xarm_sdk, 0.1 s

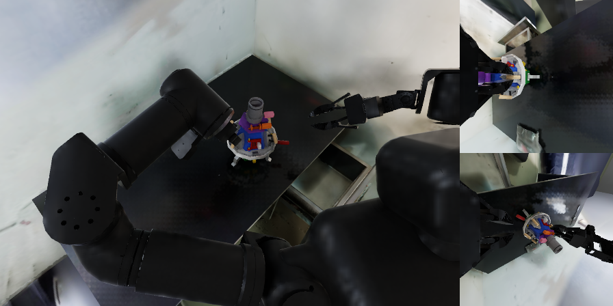R 419 -44 180, 35 74 -58, 81 7 58, 22. L 420 208 150, 21 -42 -88, 90 44 0, 11. Camera -29 326 767, 54 -12 -83, -21 -98 1
right.set_servo_cartesian([418.6, -43.5, 179.5, 134.8, -34.8, 125.0])
right.set_gripper_position(201)
left.set_servo_cartesian([420.4, 207.5, 149.7, 180.0, 28.1, 116.4])
left.set_gripper_position(100)

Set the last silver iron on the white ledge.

right.set_servo_cartesian([418.7, -43.5, 179.5, 134.8, -34.8, 125.0])
right.set_gripper_position(199)
left.set_servo_cartesian([420.7, 207.5, 149.4, 179.9, 28.1, 116.4])
left.set_gripper_position(218)
